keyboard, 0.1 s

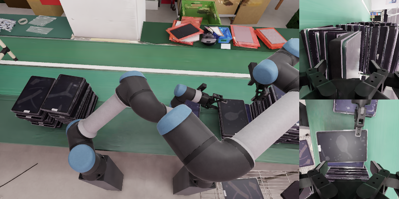R 508 667 475, 0 100 6, 11 -6 99, 85. L 446 883 529, 94 30 -18, 29 -95 -9, 85. Camera 1025, 0 84 54, 100 -1 0

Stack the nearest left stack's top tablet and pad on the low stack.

L> a1 r1 s6 k1 e3 j3
